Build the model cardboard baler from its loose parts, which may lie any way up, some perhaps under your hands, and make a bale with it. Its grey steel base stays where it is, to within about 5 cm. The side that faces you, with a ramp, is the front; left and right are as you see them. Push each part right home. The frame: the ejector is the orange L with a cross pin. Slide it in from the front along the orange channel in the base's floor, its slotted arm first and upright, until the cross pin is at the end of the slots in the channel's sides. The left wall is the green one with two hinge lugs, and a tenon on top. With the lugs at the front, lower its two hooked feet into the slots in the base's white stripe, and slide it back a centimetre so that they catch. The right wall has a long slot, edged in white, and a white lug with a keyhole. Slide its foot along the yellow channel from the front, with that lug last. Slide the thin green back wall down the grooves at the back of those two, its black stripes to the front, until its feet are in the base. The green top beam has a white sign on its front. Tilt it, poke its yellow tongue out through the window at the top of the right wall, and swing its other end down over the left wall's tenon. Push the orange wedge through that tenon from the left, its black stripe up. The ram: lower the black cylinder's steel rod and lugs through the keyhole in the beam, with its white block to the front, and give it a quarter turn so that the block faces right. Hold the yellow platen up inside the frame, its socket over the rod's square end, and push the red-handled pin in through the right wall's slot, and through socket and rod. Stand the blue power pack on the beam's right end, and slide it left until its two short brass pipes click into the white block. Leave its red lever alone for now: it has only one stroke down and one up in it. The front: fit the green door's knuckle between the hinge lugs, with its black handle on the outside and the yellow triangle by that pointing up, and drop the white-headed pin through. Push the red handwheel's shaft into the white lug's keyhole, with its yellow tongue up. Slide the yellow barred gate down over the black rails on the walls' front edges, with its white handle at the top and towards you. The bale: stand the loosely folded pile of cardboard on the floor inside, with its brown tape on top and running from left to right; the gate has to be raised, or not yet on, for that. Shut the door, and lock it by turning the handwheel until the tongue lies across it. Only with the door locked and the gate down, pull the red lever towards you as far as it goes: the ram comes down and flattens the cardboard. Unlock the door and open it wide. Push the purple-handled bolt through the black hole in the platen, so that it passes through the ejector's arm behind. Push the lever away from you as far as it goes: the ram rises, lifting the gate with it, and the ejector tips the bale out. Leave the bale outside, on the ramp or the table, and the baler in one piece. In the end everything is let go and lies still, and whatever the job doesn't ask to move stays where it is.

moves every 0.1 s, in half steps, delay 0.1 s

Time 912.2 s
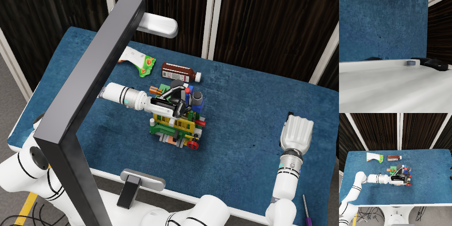C560 R592807410485584552527453584048e565788286 L516796440573477564568526432016e411795405

L500500500500500500490
hold
hold
hold
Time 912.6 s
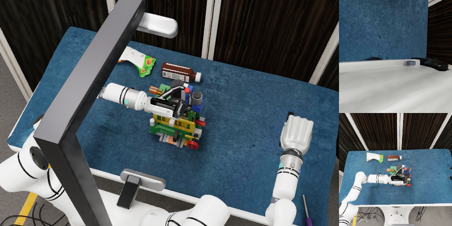C560 R592807410485584552527453584048e565788286 L516796440573476564569527432016e411795405

hold
L500500498500500500516
L500500498500500500516
L500500498500500500513
L502502500500500500505
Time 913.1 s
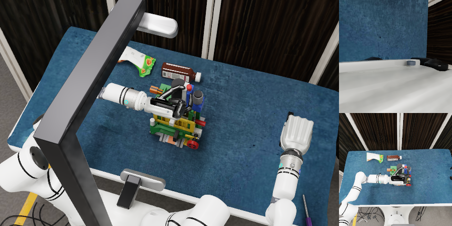C560 R592807410485584552527453584048e565788286 L516796440573476564569527432021e411795405

hold
hold
hold
L491502491
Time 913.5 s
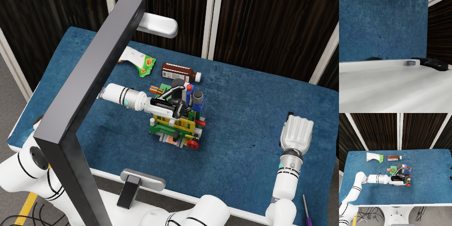C560 R592807410485584552527453584048e565788286 L516796440573475564569527432022e410795405

L481506484
L467514471
L457518464
L475502447499502516537
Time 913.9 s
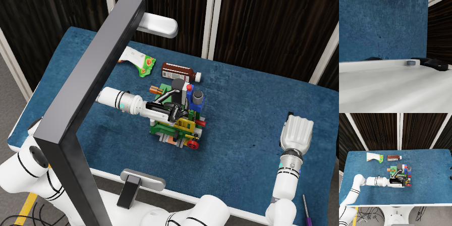C560 R592807410485584552527453584048e565788286 L511797435573475564569527432022e405797402

L496484439497504532537e425472503
L518472435505502535521e441450527
L532482441505500537506
L528488458506500523500
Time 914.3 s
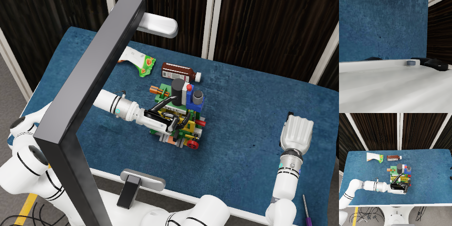C560 R592807410485584552527453584048e565788286 L511796424577494564561538430055e394793402

L530492459506496521500
L539508451501488530500
L533498451506494521500
L528512456508492517500
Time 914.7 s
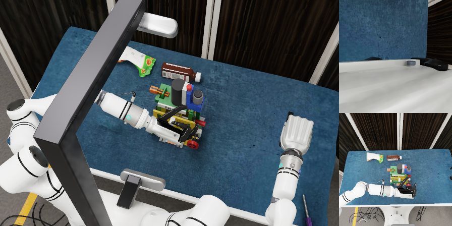C560 R592807410485584552527453584048e565788286 L518795415574508567556548433055e394782411

L528534456502482520500
L529526450506488517500
L520534458509492509500
L513550467508490505500e536576481
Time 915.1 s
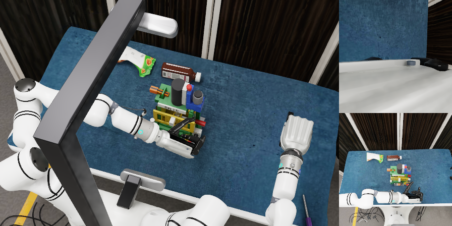C560 R592807410485584552527453584048e565788286 L523802407563518575557555439055e401770417

L509568467503486506500e534616461
L506544478500488504500
L501544486500492500500
L495564493500492498500
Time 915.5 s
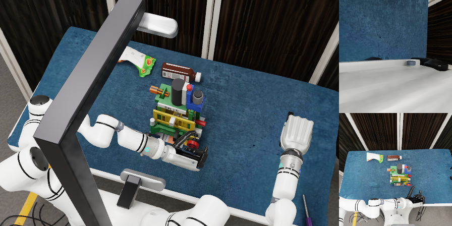C560 R592807410485584552527453584048e565788286 L525812403556518581560558445055e406785412

L491582493498490500500
L495556493496494498500
L492552497496496496500
L488560505499494492500
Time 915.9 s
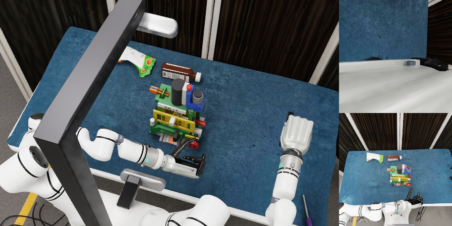C560 R592807410485584552527453584048e565788286 L523824402552517583563557448055e404796404

L483578506499494494500
L490554501498496496500e484516478
L489550507499498494500
L487556511499500490500
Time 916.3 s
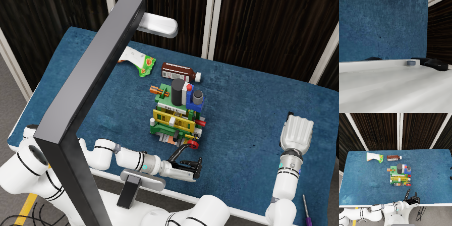C560 R592807410485584552527453584048e565788286 L521836404550515585567555450055e400800398

L480576518499498490500
L485552513499498492500
L489548515499498492500
L490552523499500490500
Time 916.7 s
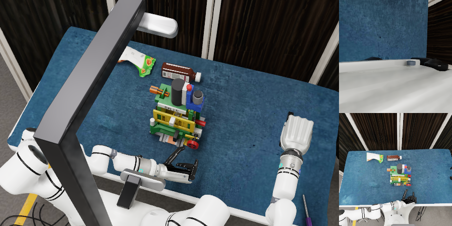C560 R592807410485584552527453584049e565788286 L518847407550512586571550451055e399802396

L485566529501500492500
L493538515501500494500
L506520517
L514512525
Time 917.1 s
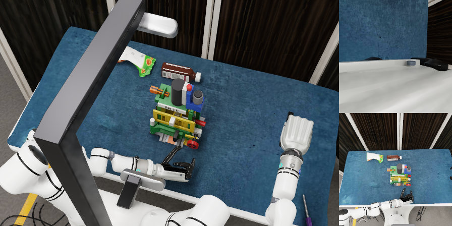C560 R592807410485584552527453584049e565788286 L516857412550510586574547452055e402803396

L513514531500500498500
L508506517
L509500513
L511500513
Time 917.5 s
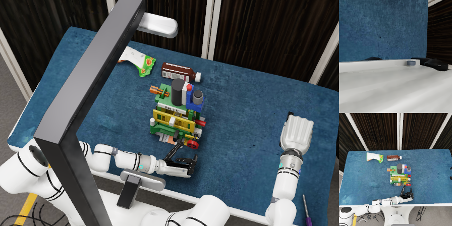C560 R592807410485584552527453584049e565788286 L518859417550510586574546452055e407802398

L511500515
L511500513
L507498509
L507498509
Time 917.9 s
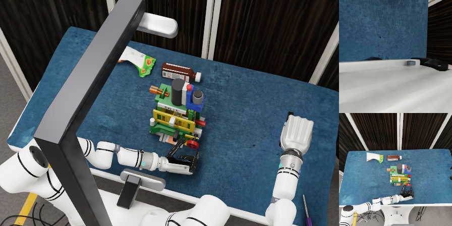C560 R592807410485584552527453584049e565788286 L520860420550510586574546452055e410801399

L507498511
L509500513
L505498507
L504498502498500498461e509492509
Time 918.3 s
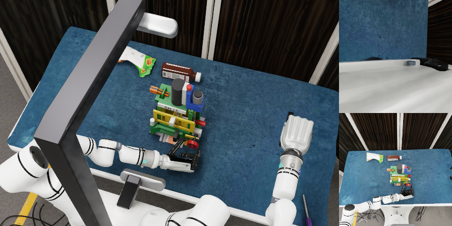C560 R592807410485584552527453584049e565788286 L521860422550510586574547452056e412801400

L502498500498500498461e507492507
L500500498500502500482
L498500498500502500483
L498500498500500500483
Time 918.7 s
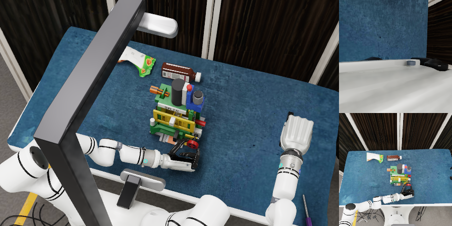C560 R592807410485584552527453584049e565788286 L522859423550510586575545452041e413800401

L500500498500500500483
hold
hold
hold
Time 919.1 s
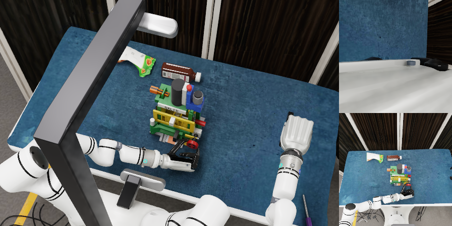C560 R592807410485584552527453584049e565788286 L522859422550509586575546452041e413800401

hold
L500500498503500510490
L500500500508500521490
L500500500510502527490
L500500500510500527490
L500500500510500527490
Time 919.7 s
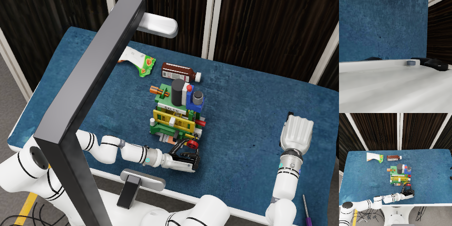C560 R592807410485584552527453584049e565788286 L522859422549512587567558454041e412797404

L498500500510500527490
L498500500509500529490
L500500500509500529490
L500500500510500527490
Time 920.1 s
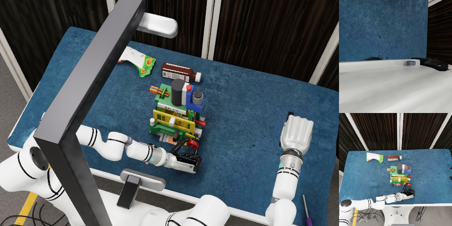C560 R592807410485584552527453584049e565788286 L522859422546515588555573459041e413793407

L500500500510500527490
L498500500510500527490
L498500500510502527490
L500500500509502529490
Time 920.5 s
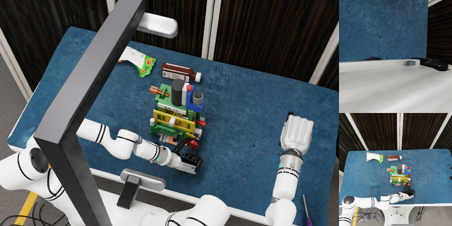C560 R592807410485584552527453584049e565788286 L522859423543518589540584464041e421789409

L500500500509500529490
L500500500510500527490
L500502500510500527490
L500502500510500527490e571454494
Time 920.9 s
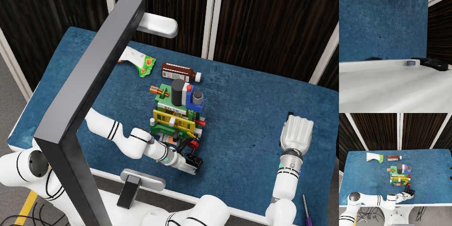C560 R592807410485584552527453584049e565788286 L522859423539520590523592470041e432781411

L500500500512500527490e569454488
L498500500512502527490
L498502500510502527490
L500502500510500527490
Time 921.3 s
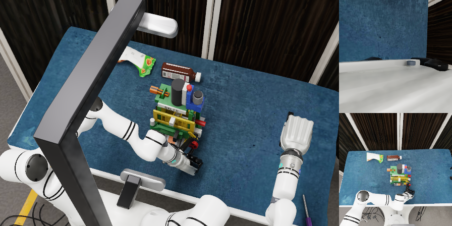C560 R592807410485584552527453584049e565788286 L522859423536520591505597476041e445774408

L500500500510498527490
L500500500510498527490
L500502500510498527490
L500502500510500527490
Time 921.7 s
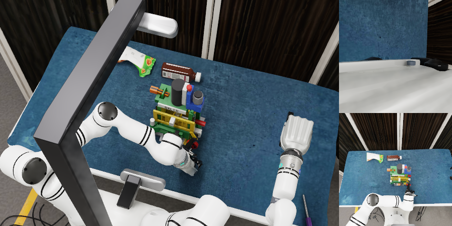C560 R592807410485584552527453584049e565788286 L522859422532521593486598483041e457771400

L500500500510500527490e557494429
L500500500505498514490e536494453
hold
hold
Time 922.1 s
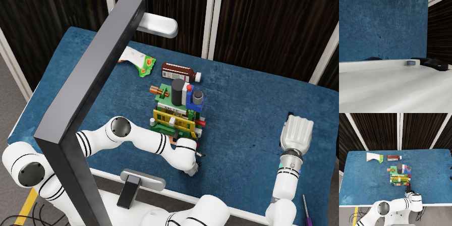C560 R592807410485584552527453584049e565788286 L522859422529520594473595487041e465770390

hold
L498502502500500500516
L498502502500500500516
L500500500500500500512
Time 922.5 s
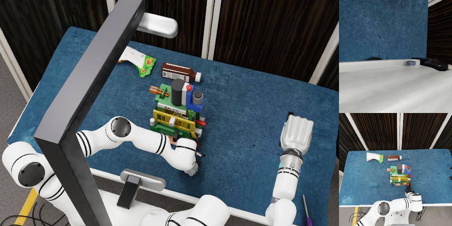C560 R592807410485584552527453584049e565788286 L522859422529520594473595488043e465770390

hold
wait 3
L497494490
L496486478
L491476463
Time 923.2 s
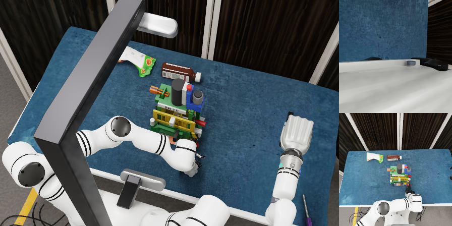C560 R592807410485584552527453584049e565788286 L522858421528521594473596487046e465769391

L490468455
L464452481488506499500
L438436514474508494500
L429460552477508484500
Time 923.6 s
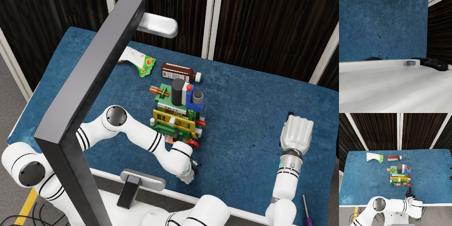C560 R592807410485584552527453584049e565788286 L517851414531526591474595482046e460764398

L439496553484512474500
L455514536492508481500
L466536515503496488500
L480552494511488489500
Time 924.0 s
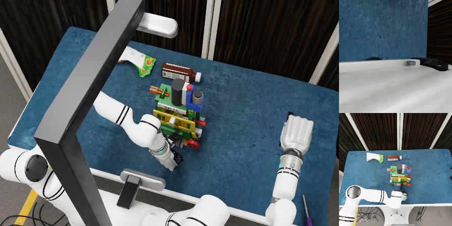C560 R592807410485584552527453584049e565788286 L506850423538529588485596475046e440762414

L481554484511492493500
L498538502508498499500
L508526519506496501500
L508516521504496500500
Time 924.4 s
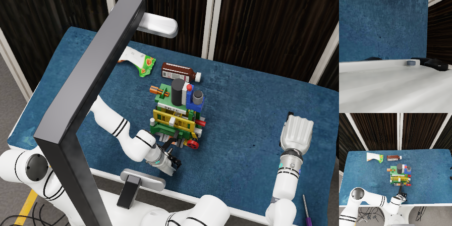C560 R592807410485584552527453584049e565788286 L504859423533522592490598480046e440768413

L508510517
L506506519
L504504518
L505504512
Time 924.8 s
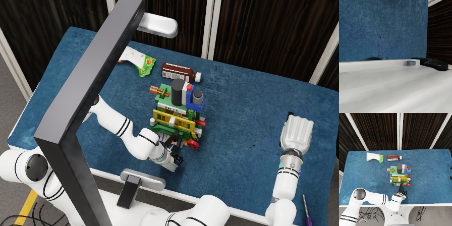C560 R592807410485584552527453584049e565788286 L505860427533521592490598481046e441769412

L503502508
L503502508
L505504511
L507504515
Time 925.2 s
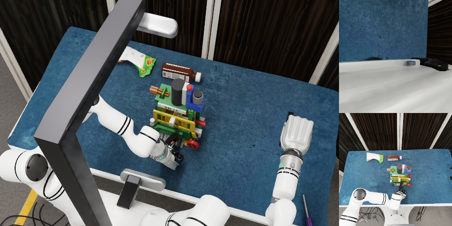C560 R592807410485584552527453584049e565788286 L506861429533521592490598481046e441770412

L505502509
L502500502500498498461
L500500498500500498461
L502502496500500500482
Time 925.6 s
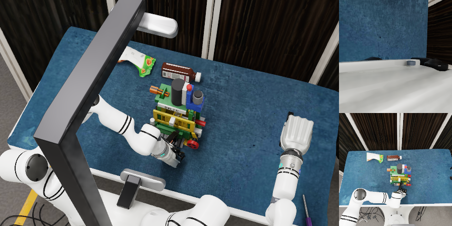C560 R592807410485584552527453584049e565788286 L507861431532521592491598481032e442770412

L502502498500500500483
L500500498500500500483
hold
hold
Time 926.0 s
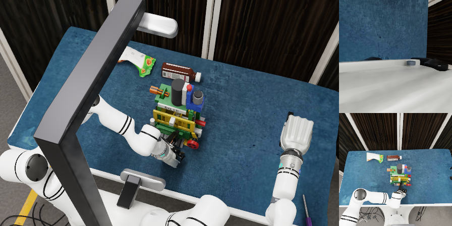C560 R592807410485584552527453584049e565788286 L507861431532520593491598482032e441770412

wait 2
L499500494498508500490
L495500488498516500490
L493500487500518500490
L495500491500512500490
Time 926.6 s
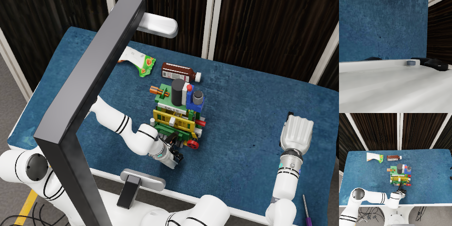C560 R592807410485584552527453584049e565788286 L506861429538521590489598482032e439769413

L495500491500512500490
L493500489500516500490
L491500487500518498490
L495500491500512498490
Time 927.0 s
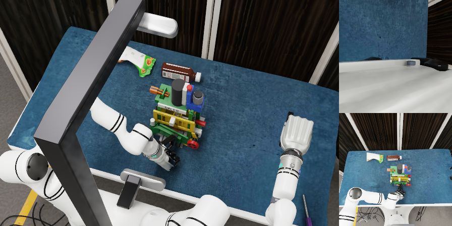C560 R592807410485584552527453584049e565788286 L504861427547521586487598483032e436769414

L498502496
hold
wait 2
L495500491500512500490
L487500485500524500490
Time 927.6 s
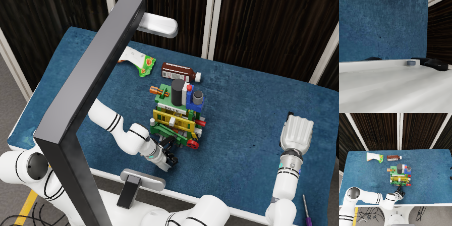C560 R592807410485584552527453584049e565788286 L504861427551520583487598484032e434768415

L484500482498530500490
L482500482498530500490
L479500484498530500490
L477500484500530500490
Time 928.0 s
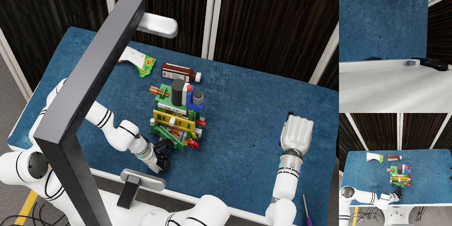C560 R592807410485584552527453584049e565788286 L500861423567521571483598487032e428765418

L477498486498530498490
L477500486498532500490
L477500488498530500490
L475500490498528498490e469482505
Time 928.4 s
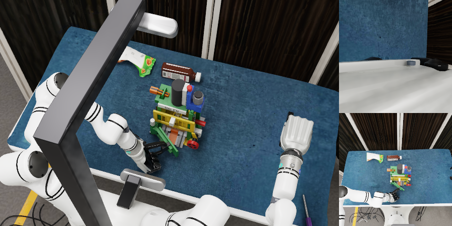C560 R592807410485584552527453584049e565788286 L496861420582521553480598491032e421761420

L475498490498528498490e472482503
L475498492498528500490
L474500494498528500490
L474500496498528500490
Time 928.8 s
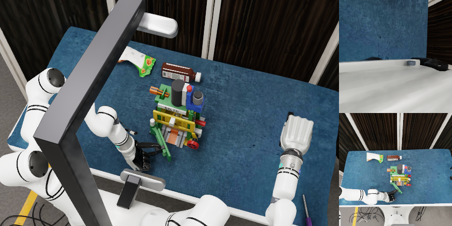C560 R592807410485584552527453584049e565788286 L491861419592521532479598497032e416757420

L474498498498528500490
L474498498498526500490
L474498500498526500490
L474500502498528500490
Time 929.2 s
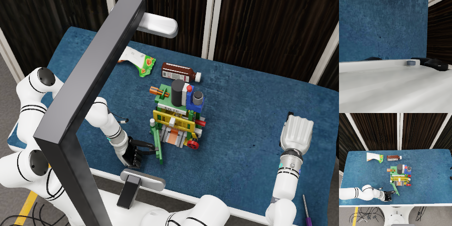C560 R592807410485584552527453584049e565788286 L485861418597521511479598502032e410757420

L474500502496528502490
L476500504496526502490
L475500506496526502490
L475500506498528500490
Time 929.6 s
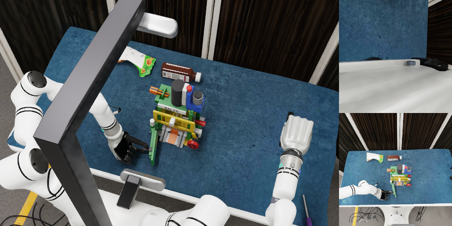C560 R592807410485584552527453584049e565788286 L480861419597521488480598506032e404762419

L475500508498528502490
L475500508498528502490
L477500510498528502490
L479500508496524502490
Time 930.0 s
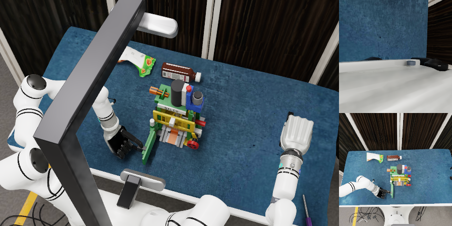C560 R592807410485584552527453584049e565788286 L475861421592521467482598511032e404765419

L486500505496516502490
L488500505498514502490
L488500505500516502490
L488500505498516502490
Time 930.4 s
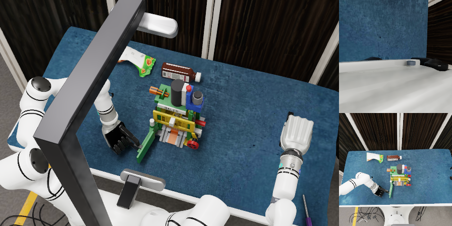C560 R592807410485584552527453584049e565788286 L472861422587520455484598513032e408768419

L488500505498516502490
L489500505498514502490
L494500501498508502490
hold
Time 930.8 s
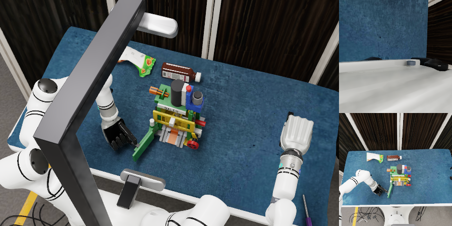C560 R592807410485584552527453584049e565788286 L470861424581521446485598515032e412769419

L498500498
L496500496
L496500496
L496500498
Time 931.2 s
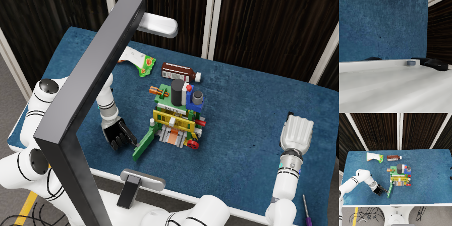C560 R592807410485584552527453584049e565788286 L470861424581520446485598514032e412770419

L496500498
L496500498
L496500498
L496500498
L496500496
L496500496
L496500498
L496500498
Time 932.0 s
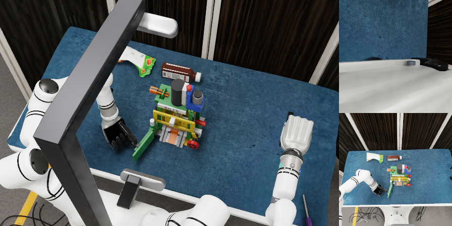C560 R592807410485584552527453584049e565787286 L470861424581521445485598514032e412770419

L496500498
L496500496
L496500496
L496500498
L496500498
L496500498
L496500496
L496500496
L496500498
L496500498
L496500498
L496500496
L498500496
R512500503495508506480 L496500498498500502526
R521498508493518511480 L496500498498500502526
R531498511488524517491 L486498505500500502517
R537498511484526521500 L479494512500500500506
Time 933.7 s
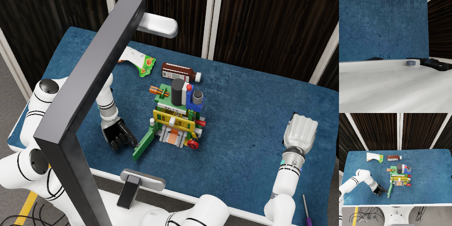C560 R596807411484585551537457583033e569783289 L470861424581521445485598514046e412770418

R545498508482528518500 L459490526
R544498506482528516500 L451486534
R544502504482530516500 L449484531514502505500
R548504502482532516500 L452486524527506511500
